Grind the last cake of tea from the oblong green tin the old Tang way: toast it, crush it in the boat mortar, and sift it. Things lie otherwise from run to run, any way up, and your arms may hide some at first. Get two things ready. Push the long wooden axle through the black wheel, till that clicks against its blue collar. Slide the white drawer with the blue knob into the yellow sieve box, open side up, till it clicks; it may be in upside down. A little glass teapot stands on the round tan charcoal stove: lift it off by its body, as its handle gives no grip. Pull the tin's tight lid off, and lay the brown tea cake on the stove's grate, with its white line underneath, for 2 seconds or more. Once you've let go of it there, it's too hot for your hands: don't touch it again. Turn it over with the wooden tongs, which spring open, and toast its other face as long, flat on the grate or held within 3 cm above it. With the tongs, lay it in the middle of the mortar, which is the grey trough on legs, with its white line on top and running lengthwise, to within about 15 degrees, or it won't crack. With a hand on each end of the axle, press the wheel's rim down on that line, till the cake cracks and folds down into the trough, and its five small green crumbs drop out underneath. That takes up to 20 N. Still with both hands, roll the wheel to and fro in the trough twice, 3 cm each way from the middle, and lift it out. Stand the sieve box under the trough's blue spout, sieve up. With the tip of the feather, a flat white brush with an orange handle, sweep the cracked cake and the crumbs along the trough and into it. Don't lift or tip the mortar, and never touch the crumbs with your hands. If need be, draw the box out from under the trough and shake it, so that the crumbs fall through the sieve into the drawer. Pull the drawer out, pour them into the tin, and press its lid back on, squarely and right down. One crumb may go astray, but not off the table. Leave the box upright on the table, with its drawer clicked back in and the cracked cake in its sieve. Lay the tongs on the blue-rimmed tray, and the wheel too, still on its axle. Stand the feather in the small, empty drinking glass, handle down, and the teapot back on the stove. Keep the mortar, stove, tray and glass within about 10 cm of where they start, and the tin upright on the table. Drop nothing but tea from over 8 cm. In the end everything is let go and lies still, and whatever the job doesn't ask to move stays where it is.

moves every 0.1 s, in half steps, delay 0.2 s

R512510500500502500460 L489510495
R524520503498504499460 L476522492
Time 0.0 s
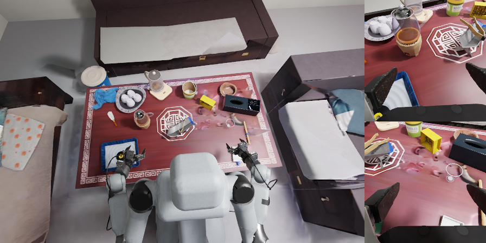C568 R585790332471560575593500536101e587750188 L424793326519558579598498478101e437745176

R555548506496508500460e538488507 L446552481
R578568511496512500466e551488513 L424574471500498500500e475484499
R597592504493514500479 L401594462499496502500e472490504
R603598505492516502488 L397604457
R610598509492518502500 L394606458500496500500
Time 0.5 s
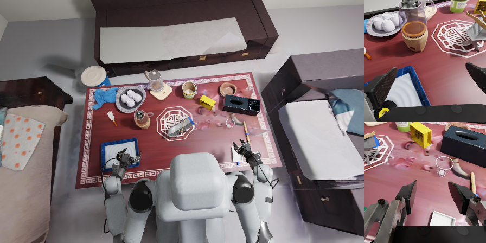C568 R597800334476561575595500530048e593750190 L413802323519557580598499478101e434744177

R609596511493516500500e535524538 L394602462
R607594510493516500500e536524541 L395604460
R607594510493516500500 L394600462499496502500
R591582510494514501500 L408588466
R578570507496512500500 L425576470
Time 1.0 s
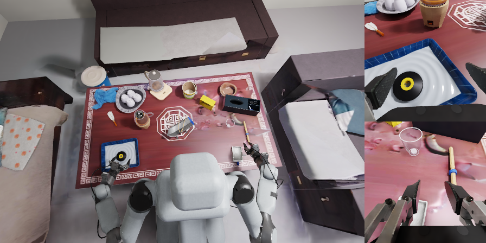C568 R622823337486566574599502517041e600756199 L389825314517556581598500479101e427748182

R552548504497508501500 L448550482
R534530502497506501500 L465534488500498500500
R515514502 L486516496
R503504502 L497506498
hold
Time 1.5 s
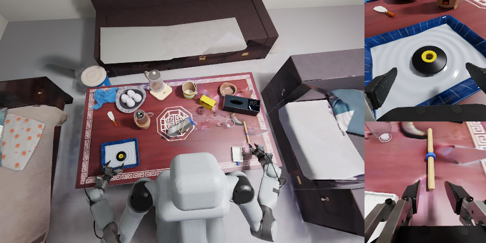C568 R636835338492568573600502509041e603760206 L375839309516556581598501481101e421753189

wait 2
R499512513 L505508515
R496522526 L508516529
R495532535 L511526540
R496536540 L510532541
R497536538 L509532539
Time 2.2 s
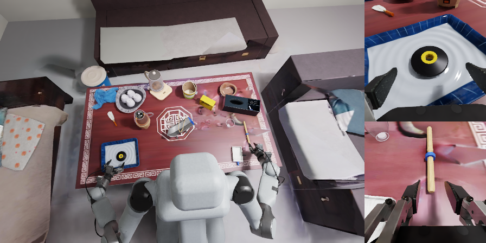C568 R636838341492568573600502509041e604762209 L376841312516556582598501481101e421755191

R498532534 L506530536
R499526525 L504524528
R499522521 L502520523
R501512513 L500512512
R501504506 L500506504
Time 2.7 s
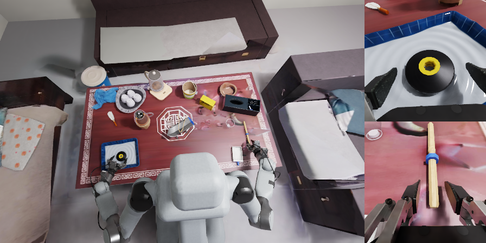C568 R635846349492568573600503509041e605767217 L378847321516556582598500480101e420761197

L497504501
L498504499
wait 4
R500500500500498500460 L498502499500498500460
R500500500500498500460 L498502499500498500460
R500500500500498500470 L500500500500500500460
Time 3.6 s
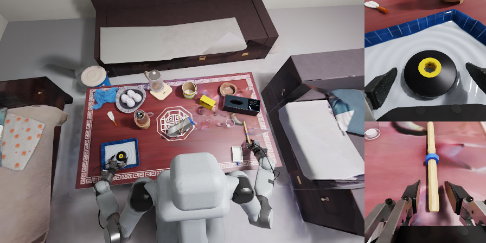C568 R635847350492568573600502509036e605768218 L378848322516556582598500481096e419761199

R498500499500500500488 L500500500500500500460
R498500499500500500488 L500500500500500500460
R498500499500500500488 L501500498500500500460
R498486499 L501484498
R498472499 L500468500
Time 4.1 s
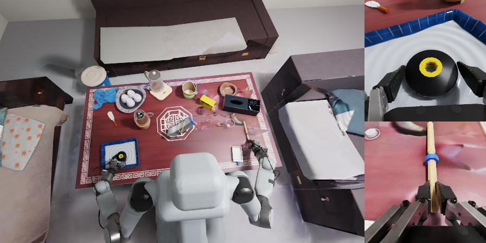C568 R636847351491568573599502510014e605767218 L377848322515556582598501481080e420761198

R485446498503494499490 L522448509500498493490
R471428498506488499490 L544436516497498486490
R437416499513476499490 L590442530493496474490
R411414496518466497490 L619452539491492466490
R397418492518462497490 L642456544492492460490
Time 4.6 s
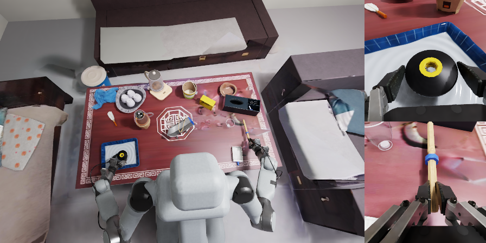C568 R631835351487566574599501516014e606764214 L383841323518558580598492484080e421759195

R394420493519462496490 L641458543490494459490
R390432495519460496490 L636454547489494460490
R385446492519460496490 L633448555491492461490
R378464492519460496490 L634444558492492460490
R372478491518460497490 L631442558492492460490e512520519
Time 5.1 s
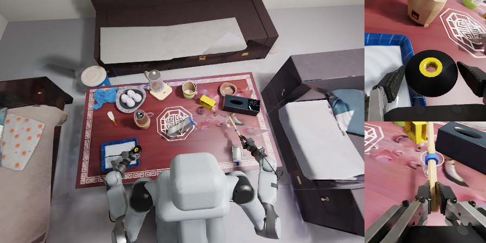C568 R609818349466554577590493544014e608758208 L412834331530559575592460494080e429762193

R366490492518460497490 L626438562491492461490e451492514
R365494493518460497490 L630442555488494462490
R362502494518460497490 L634444553488496462490
R364504495518460497490 L633442555489494460490e480522544
R365510493518460497490 L627440558489494460490e502536550
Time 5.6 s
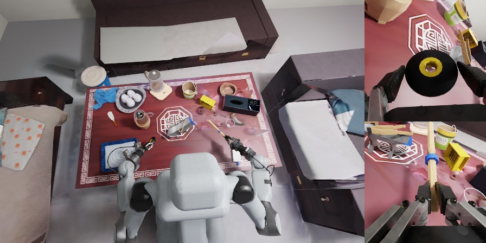C568 R575813347440543568566478572014e610759211 L446821345544553572569428511080e429766199

R367514495520460498490 L627440558491494461490
R368520496520460498490 L609444552493494465490
R368524496518460497490 L595450545496494469490e515530545
R390514499513470499490 L561464531498496480490e478508531
R409502502509482501490 L542478517497500489490
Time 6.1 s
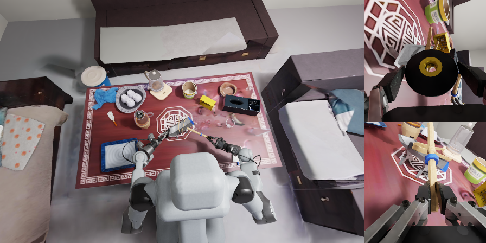C568 R543817345420535549536462585014e609767223 L476810358555544571541412523080e432775209

R441496503504492500490 L519488507
R462490504 L507488507e454486509
R483492504 L502490504e451484507
R492494502 L503494499
L506492501
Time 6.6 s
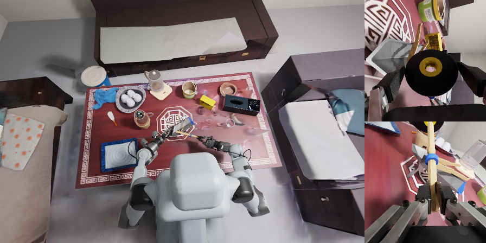C568 R527818346415533542526457587014e605773231 L482807361557542571534410526080e427775214

L502492504
L501492503
L501492503
L501492503
L501492503
L501492503
L501494503
L499496502
hold
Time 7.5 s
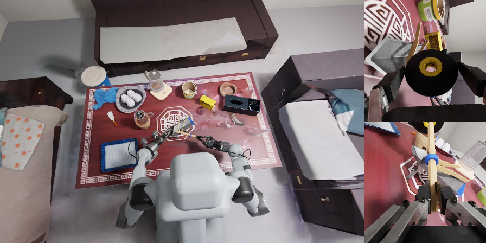C568 R526818346415533542526457587014e605773231 L483807361558541570534409526080e425774214

hold
R493498500
R488496500499500497490
R486496500
R485494502
R487496501
R489496503
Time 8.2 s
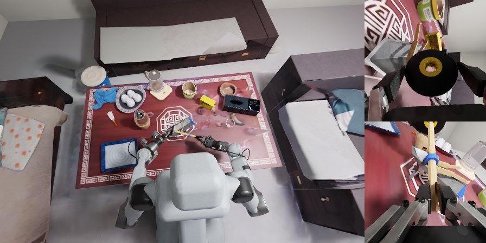C568 R524817346416534542526457587014e604774231 L483806361558541571534409525080e425774214

R489496503
R489496503
R489496503
R492498502
R494498501
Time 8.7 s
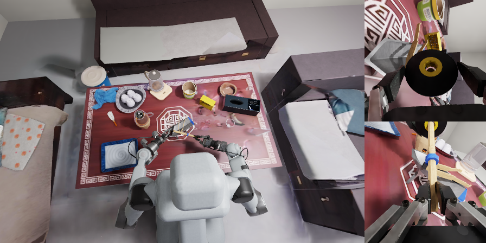C568 R521816347416534542526457587014e603775231 L483806361558541571534409525080e425774214

hold
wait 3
R487496501
R474492505
R448484508 L504500498
R433478510 L506500499
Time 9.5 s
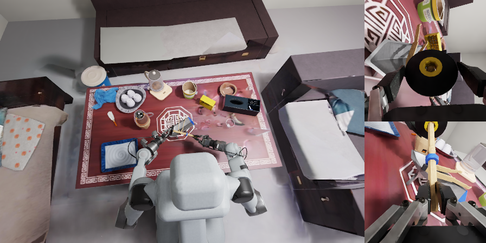C568 R518815347416534542526457587014e602775232 L482806361557541571534409525080e425774214

R425474510 L504500498
R425474510
R439478507
R453482504
R467488503
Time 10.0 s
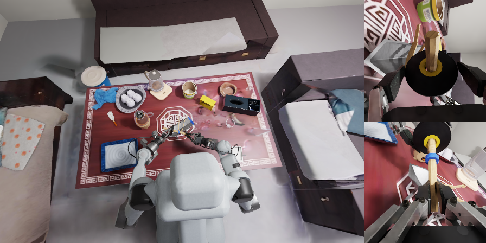C568 R503811350416534542526457587014e595780235 L482806361557541571534409525080e425774214

R470490503
R474492500
R476494501e505502515
R486496500e510500514
R494498499
